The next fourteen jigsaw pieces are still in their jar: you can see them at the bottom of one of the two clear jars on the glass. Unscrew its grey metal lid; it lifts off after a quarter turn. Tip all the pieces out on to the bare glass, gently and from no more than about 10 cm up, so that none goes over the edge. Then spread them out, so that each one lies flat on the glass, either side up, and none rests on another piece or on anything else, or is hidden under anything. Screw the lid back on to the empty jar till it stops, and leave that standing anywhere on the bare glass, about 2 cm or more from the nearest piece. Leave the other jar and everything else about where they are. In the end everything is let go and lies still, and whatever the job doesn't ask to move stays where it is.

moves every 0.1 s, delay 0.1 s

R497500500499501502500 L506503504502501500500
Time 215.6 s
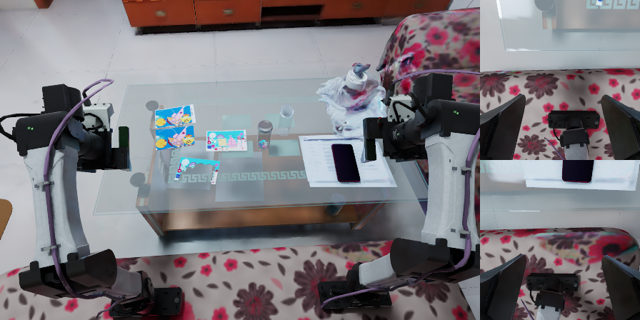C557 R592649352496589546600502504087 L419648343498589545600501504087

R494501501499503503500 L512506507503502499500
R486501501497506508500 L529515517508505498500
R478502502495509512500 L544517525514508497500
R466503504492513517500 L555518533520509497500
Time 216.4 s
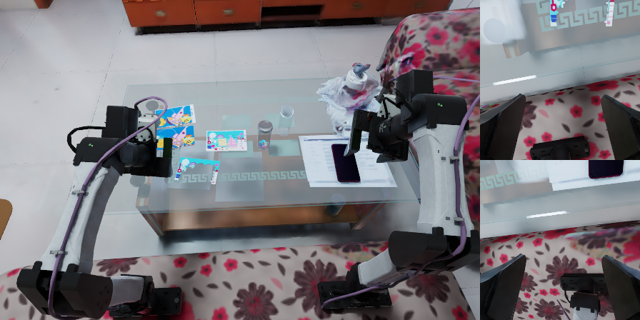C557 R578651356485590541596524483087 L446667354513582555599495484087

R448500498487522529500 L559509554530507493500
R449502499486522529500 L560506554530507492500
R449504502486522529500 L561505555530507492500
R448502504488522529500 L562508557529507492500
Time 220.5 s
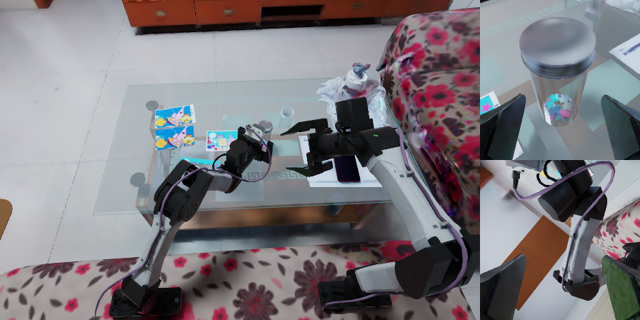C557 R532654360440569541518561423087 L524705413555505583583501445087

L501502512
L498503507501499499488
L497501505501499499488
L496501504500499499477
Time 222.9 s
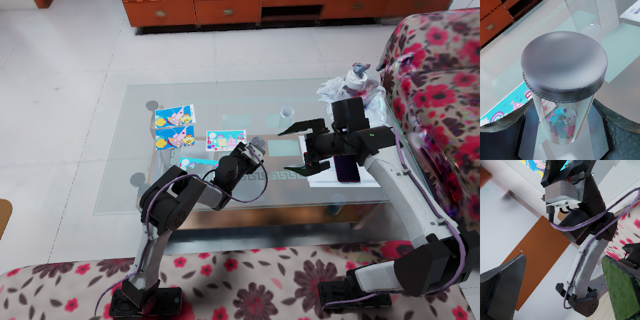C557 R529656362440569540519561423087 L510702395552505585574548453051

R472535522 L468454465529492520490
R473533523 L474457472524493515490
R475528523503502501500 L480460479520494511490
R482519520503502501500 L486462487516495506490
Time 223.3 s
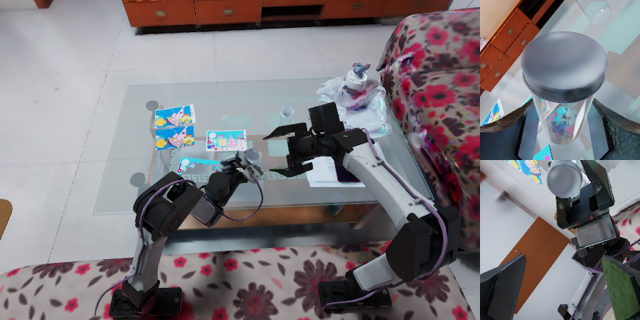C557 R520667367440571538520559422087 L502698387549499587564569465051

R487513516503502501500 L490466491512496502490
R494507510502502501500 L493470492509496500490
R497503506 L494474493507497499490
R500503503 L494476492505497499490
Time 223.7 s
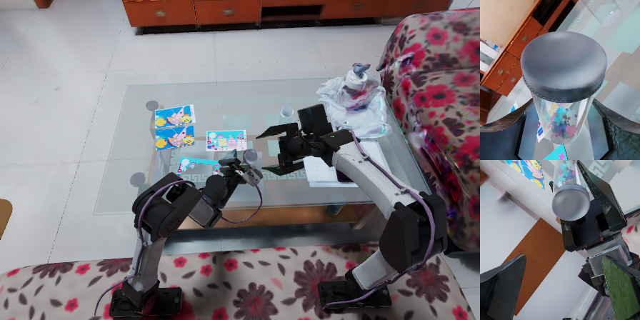C557 R517670371440570540519561423087 L501695386549494587562573470051

R500504502 L495477492505497498490
R500504501 L496479494504498498490
R500505501 L498485497503498498490
R501505500 L497495499
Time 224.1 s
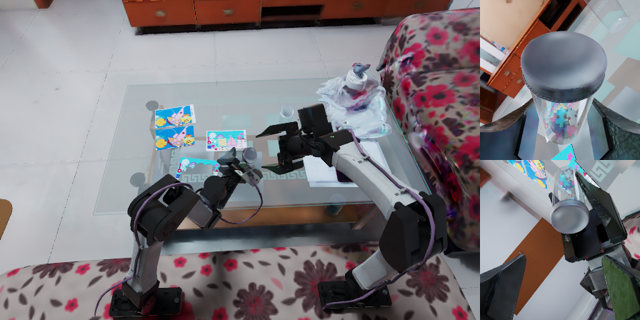C557 R517670371440569541518562423087 L500689385547489588564573475051

R501504500 L498502500
R500502500 L500504500
L501503500
L501503500
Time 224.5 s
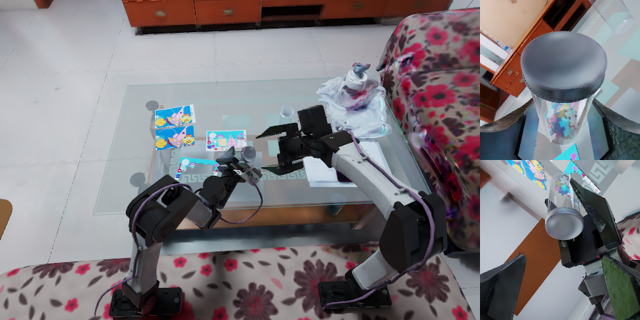C557 R517670371440569541518561423087 L500689385546489588564573476051

L501503500
L501502500
L501502500
L501502500
L501502500
L501502500
R492512504507493496500 L501502500
R483524509513486492500 L501502500
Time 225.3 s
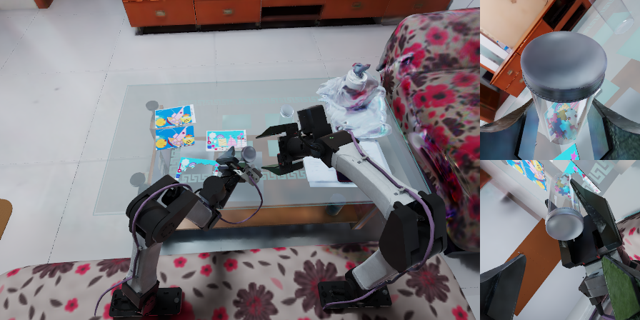C557 R516671372441569541519562424087 L500689385546489588564573476051

R482526510512487492500 L500502500
R485520509510490494500 L500502500
R490508509508495498500 L500502500
R491502510507497499500 L500502500
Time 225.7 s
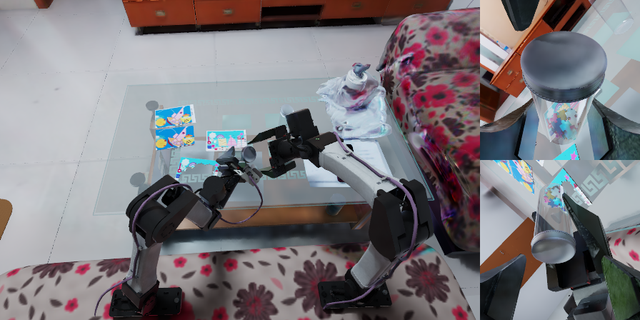C557 R511680374441571539530564430087 L500689385546489588564573476051

R491503509505498500500 L500502500
R490504508504498499500
R491500508504498500500 L500502500
R492495508504499500500 L500502500
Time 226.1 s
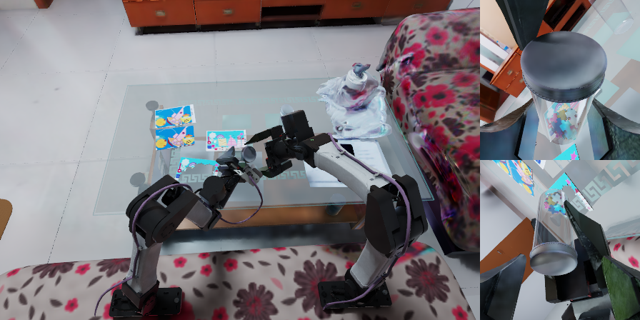C557 R509683375441571539532564430087 L500689385546489588564573476051

R494491508504499501490
R495488507505499501490
R496487507505499501482
R496488506504499501487
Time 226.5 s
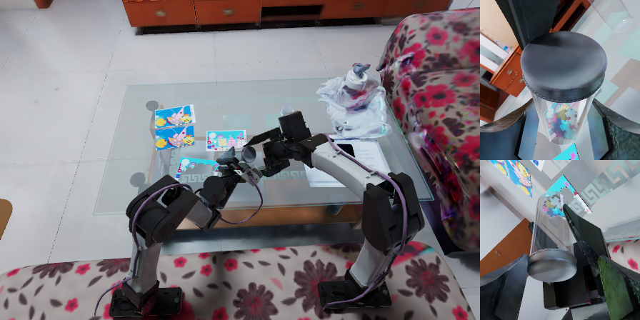C557 R508684376442571540532565431074 L500689385546490588564573475051

R496489505503499501482
R497491503502498501489
R497492502502498501486
R498496499501498500491
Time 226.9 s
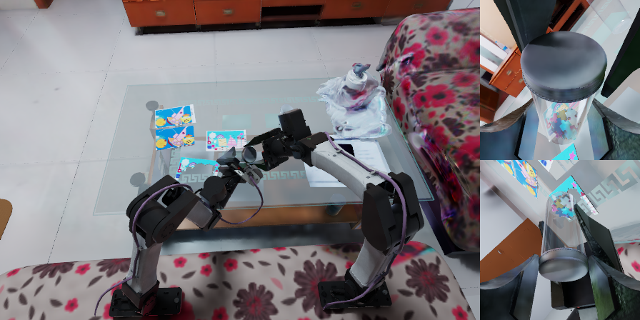C557 R508682378441570541532567433054 L500689384546490588564573475051

R499496500501499501489
R499496500501499501489
R499496500505494498490
R499496500510488494490
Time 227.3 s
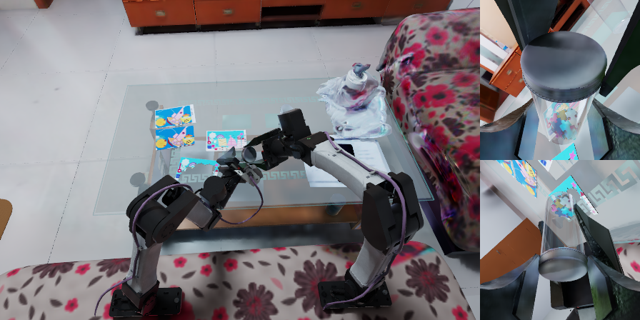C557 R508682378441570541533567433054 L500689384546490588564573475051

R499496500516482490490
R499497499521477488490
R500498499525473485490
R500498499527470483490 L501502500
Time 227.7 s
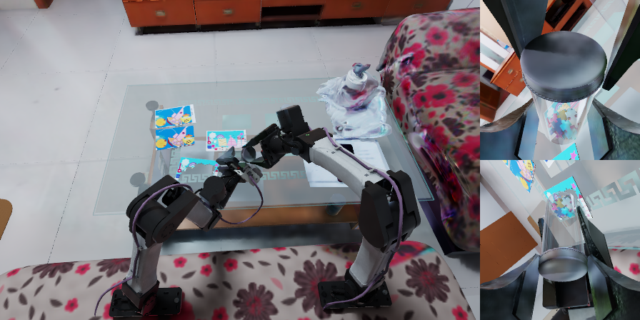C557 R507681378441570541551571452054 L500689385545489589564573476051

R500499499529467482490 L501502500
R500499498530466481490 L501502500
R501500498530466481490 L502502500
R501500498530467480490 L501502500
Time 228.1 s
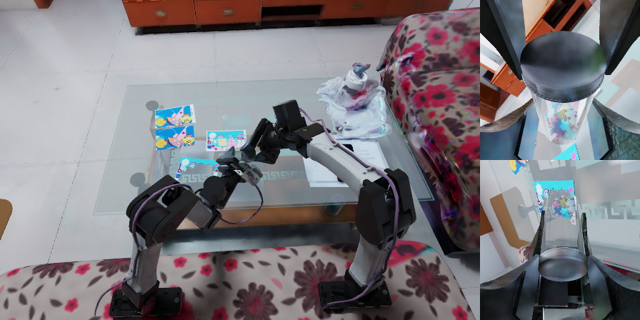C557 R506681378441569541573568491054 L500689384545489588564573476051

R501501498528468481490
R502501498527470482490
R502502498523474484490
R502502498520477486490
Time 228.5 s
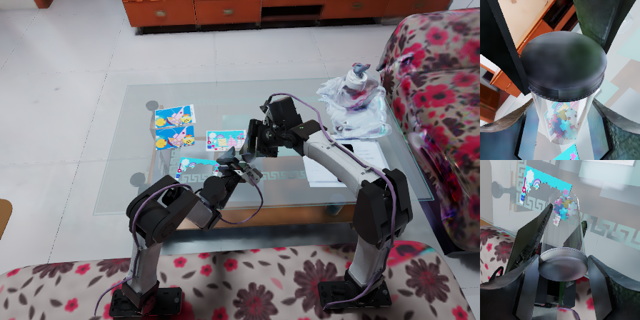C557 R506680378440568541580551531054 L500689384546489588564573476051

R503502498515484489490
R503503499510489492490
R504501498507493494490
R505499497505494495490
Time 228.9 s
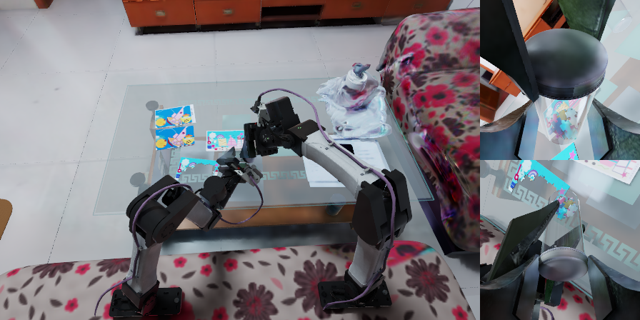C557 R506680378440569541578540549054 L500690384546491588564573475051

R508495495506495495490
R511492494506494495490 L500498500
R514488491503498496490 L500498500
R518483489500501498490 L500497500
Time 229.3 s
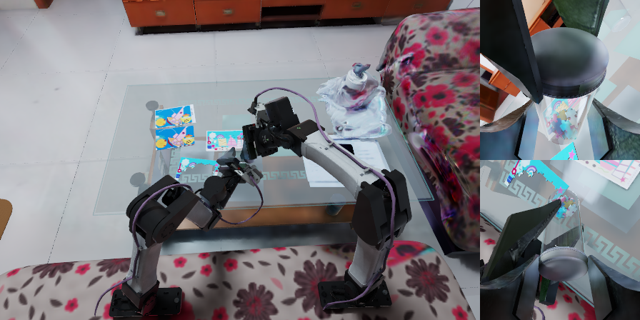C557 R506680378440569540576535555054 L500690384546491588563573474051

R521479487 L500497500
R523476485 L499497500
R518479486 L499496500
R514483491 L499497500
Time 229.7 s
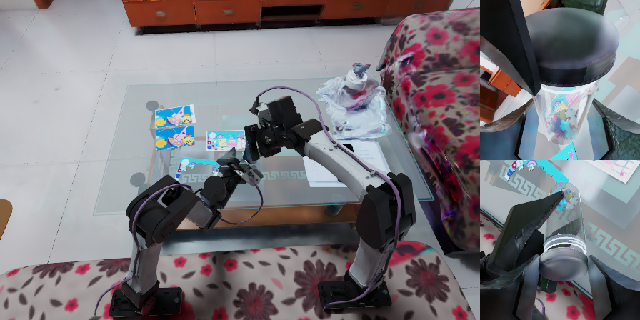C557 R509677375440570539576534555054 L500690384547491588563573474051

R512488494 L499497500
R510490495 L498497501
R509489495 L498497501
R509489496 L499498500
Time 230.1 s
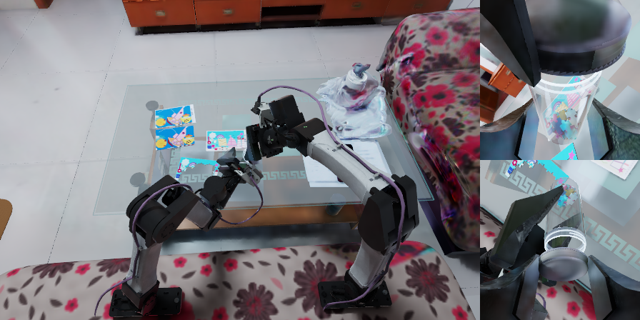C557 R510676374441571539577534555054 L500690384546490588563573474051

R508490496
R505493497
R502499497
R501505498
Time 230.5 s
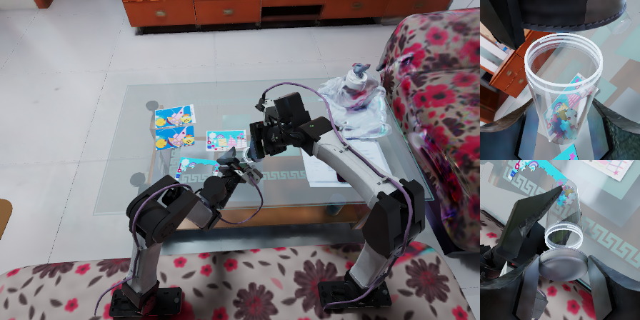C557 R511672374440569541577534554054 L500689384546490588564573475051

R500506498
R500506499
R500505499
R500506499
R500505499
R500504500
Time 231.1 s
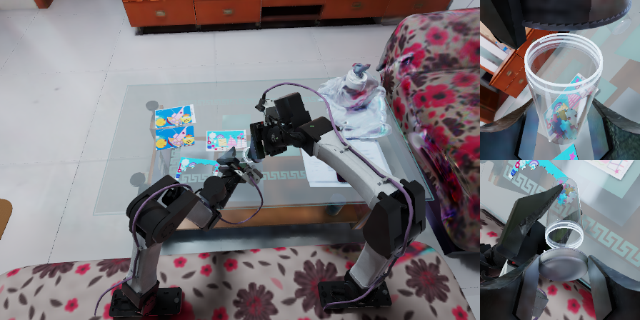C557 R512673373441570540577534554054 L500689384546490588564573475051

R499502500
R500502501
R500502501
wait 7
R503498499 L492500499498499502490
R506495497 L485500497497498504490
R514484491 L465497493492496510490
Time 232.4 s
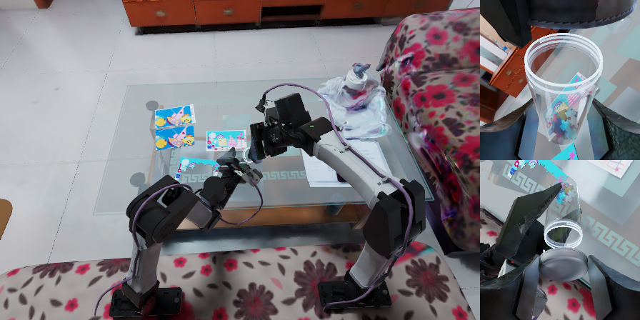C557 R512673373441570540577534554054 L499691384546492588563573474051

R522474485 L447491491489494514490
R528463481 L433487489486492518490
R530454478503498501490 L430494487483492522490
R523456481504498502490 L431510484477494526490
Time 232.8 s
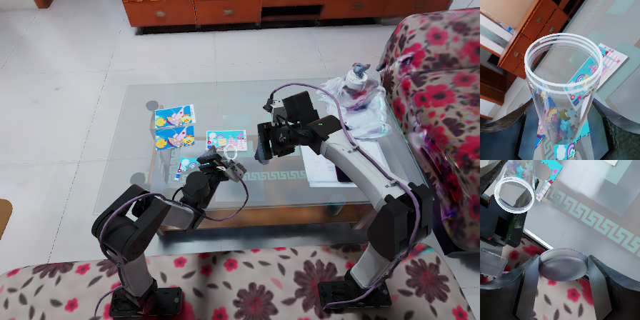C557 R520669370442572539578535551054 L477682382534502594559577477051

R516462485504497501490 L432523481473495528490
R508473489504497501490 L431533478470496528490
R504480492504497501490 L431537475469497527490
R503483494504498501490 L432538475470497526490
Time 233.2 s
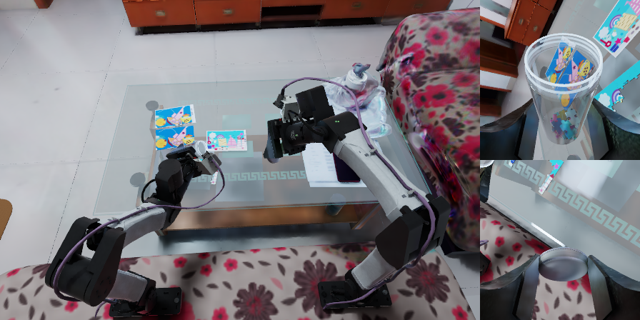C557 R523664367442571539578536552054 L452683380517526595544584469051

R502482495504498501490 L434533476471497525490
R502482496504499501490 L436527478473498524490
R502482496505499501490 L436520481476498523490
R501482498505499501490 L438514483479499521490
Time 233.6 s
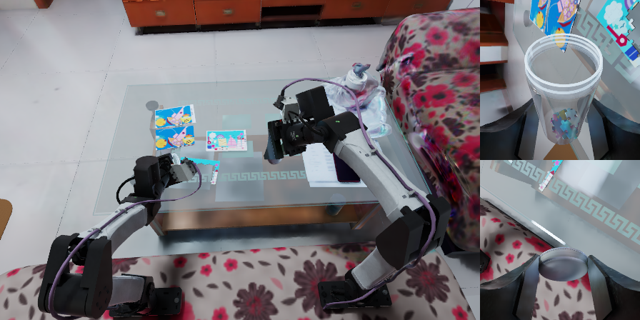C557 R523664366442572538578536552054 L426694373497552585529582451051

R500485499504499501490 L441513485480500520490
R499492501 L457510490483502516490
L472510494486503512490
R500505500 L489506497490504507490
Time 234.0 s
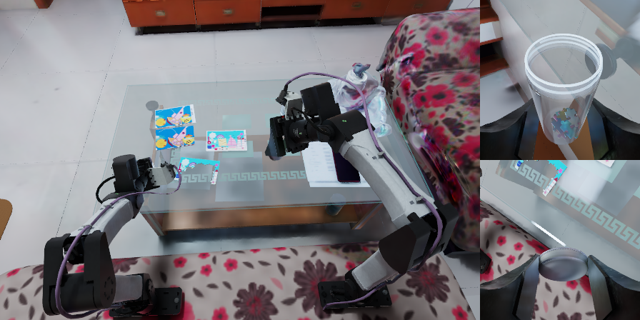C557 R524659366440569541577534554054 L408697369482562577519579441051

R500504500 L497502500493504504490
R499504501 L500498502495504502490
R499504501 L501497503496503502490
R499503501 L501498503497503501490
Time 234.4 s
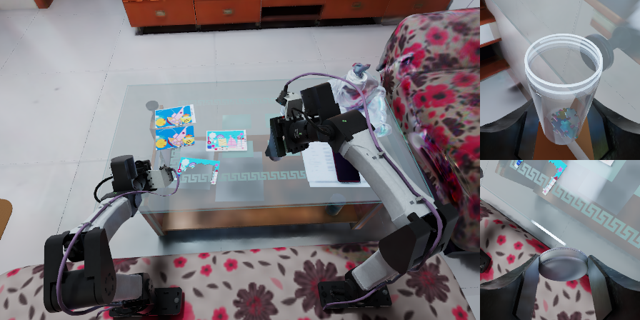C557 R524659366440569541577534554054 L408698369482564575516577438051

R499503501 L501499502497503501490
R499503501 L501499502497502500490
R500503501
R500503501
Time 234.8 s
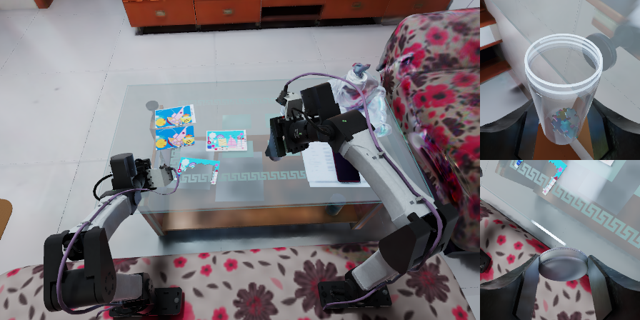C557 R524659366440569541577534554054 L408697370482565574514576436051

R500503501 L501502499
R499503501
R499503501
R499503501
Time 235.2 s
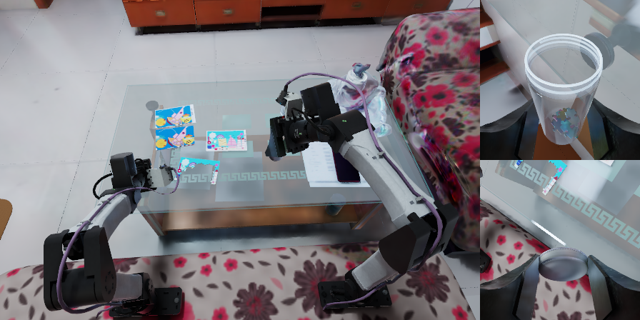C557 R524659366440569541577534554054 L408698369482566573514575435051

R500503501
R500502501
hold
hold
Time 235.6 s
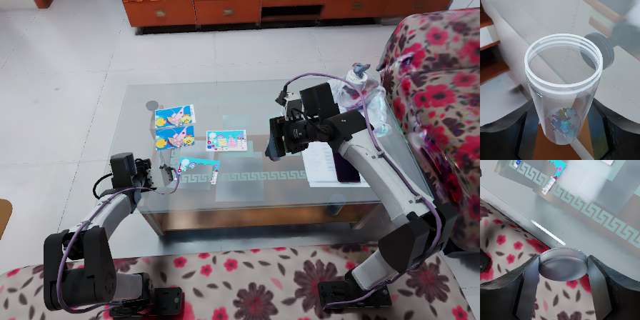C557 R524659366441570540577534554054 L408698369483566573513575435051

hold
L500499501499500506490
L499499500498500512490
L498498500497500516490
L498497500497500519490
L497496500498499517490
L496495499499498515490
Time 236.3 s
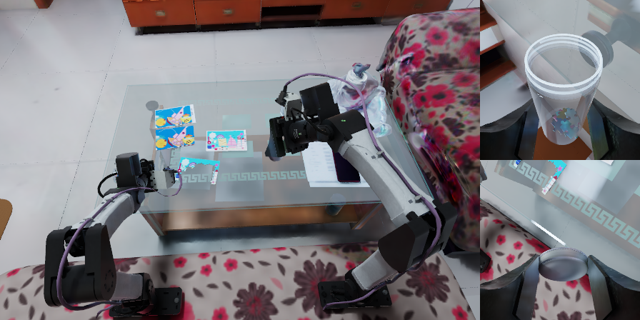C557 R524659366441570540577534554054 L408699369477567571503573432051

L500496493500497512490
L505497487500497511490
L492495470500497510490
L475491453500496509490
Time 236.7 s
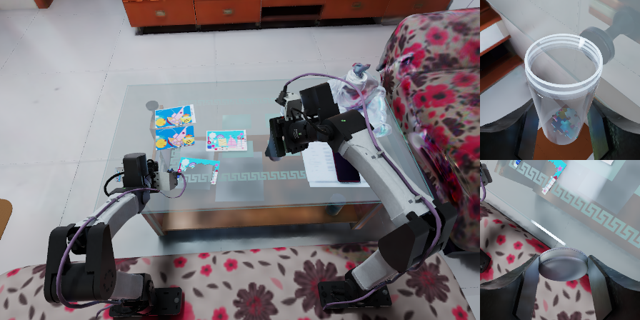C557 R524659366441570540577534554054 L410699367472567569497571430051

L484490478502496508490
L503497510501497506490
L504504530498500504490
L486494536500498504490
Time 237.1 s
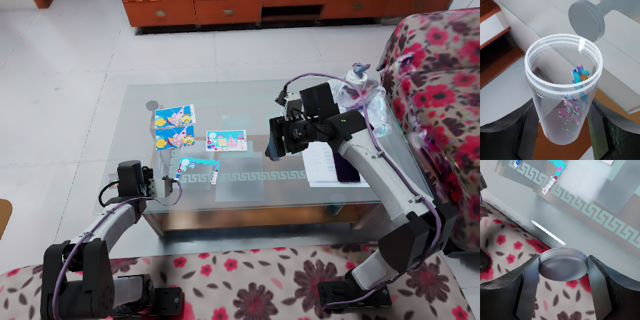C557 R524659366441570540577534554054 L409701365469567567494569428051

L484484540505494504490
L498488546506494504490
L493492514504495504490
L478491479503495503490
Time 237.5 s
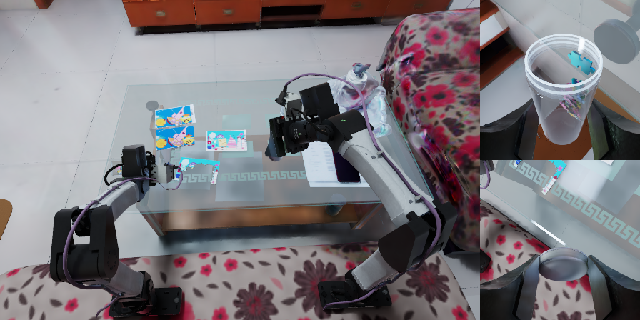C557 R524659366441570540577534554054 L406699378466566567495570429051

L480490458503493504490
L495494454503494504490
L494494453502496504490
L479493446501496503490
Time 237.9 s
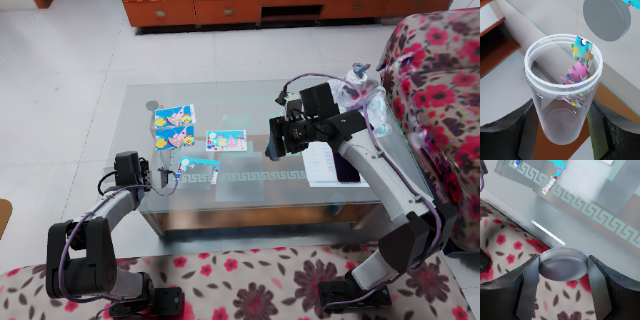C557 R524659366441570540577534554054 L401697366462565566498571430051

L483495475501495503490
L500502508500496503490
L501507530497499502490
L482495533500496503490
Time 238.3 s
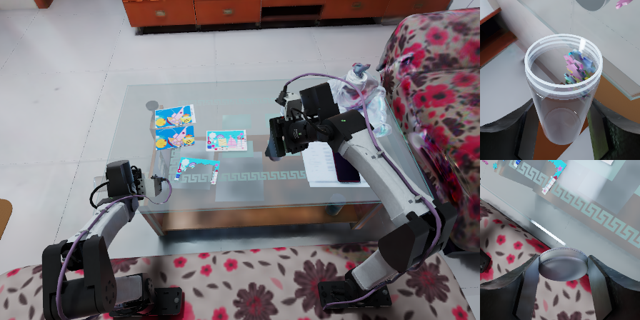C557 R524659366441570540577534554054 L399700363460567563499568427051

L480485537505493504490
L495489544505493504490
L491494513503494504490
L478491477502494503490
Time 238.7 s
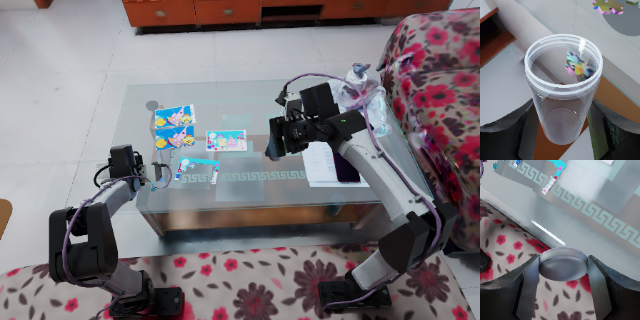C557 R524659366441570540577534554054 L395698376457565563501569428051

L481491456502492504490
L495495453503493504490
L496495452501496504490
L481493445501496503490
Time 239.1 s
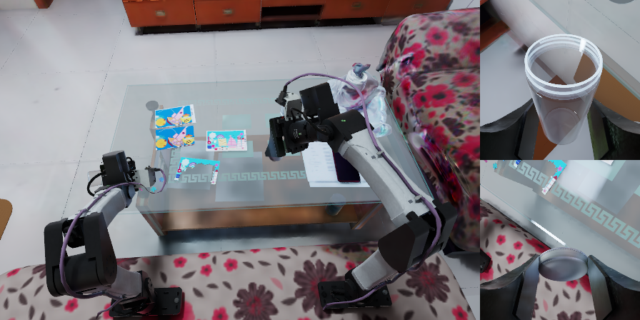C557 R524659366441570540577534554054 L390698362453564560505570429051

L485493476501495504490
L500501511500496503490
L502506532497500502490
L483495532500497503490
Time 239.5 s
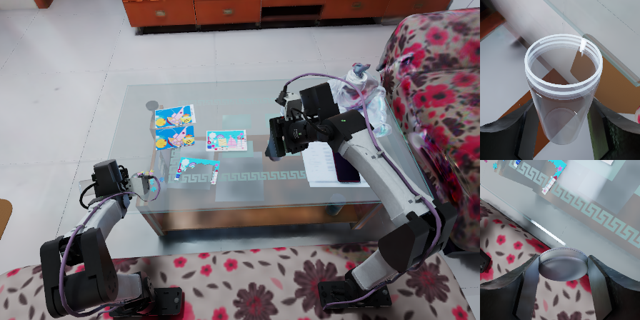C557 R524659366441570540577534554054 L388699361452566558505568427051

L481487534504493504490
L494492543503493504490
L491496511501494504490
L480492474501494503490
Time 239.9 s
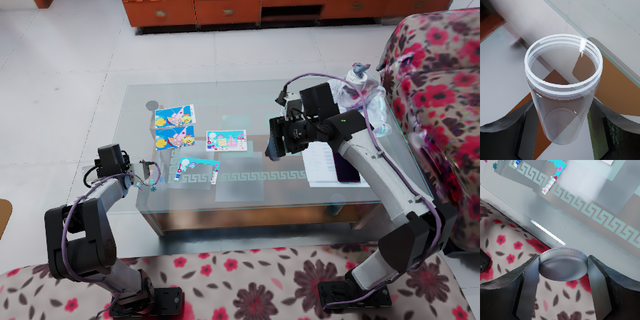C557 R524659366441570540577534554054 L384698374449564558507570428051

L483493453501492504490
L495496453501493504490
L495494454501496504490
L482491445501497504490
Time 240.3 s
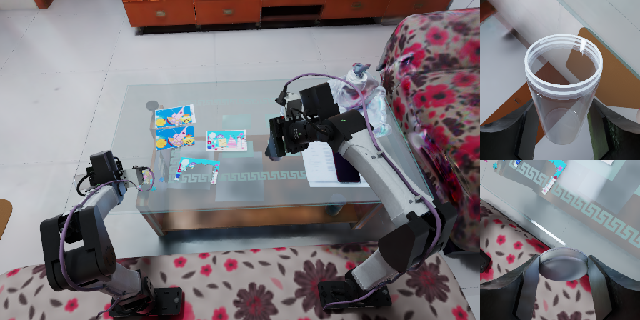C557 R524659366441570540577534554054 L379698360445564553512569428051

L489491477501497505490
L505496516500498506490
L509498540498502505490
L492489537499500506490
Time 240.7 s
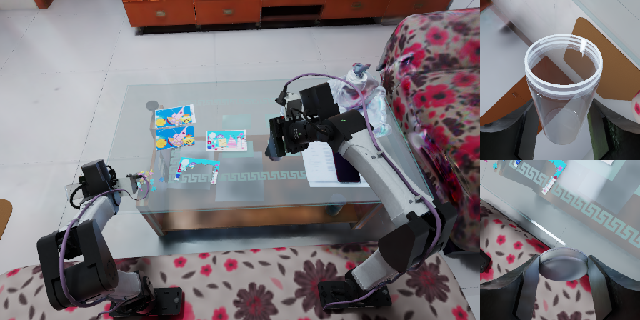C557 R524659366441570540577534554054 L378698359444565552509567426051

L489485536501495508490
L500491543500494509490
L497495511497495508490
L489491473497495507490
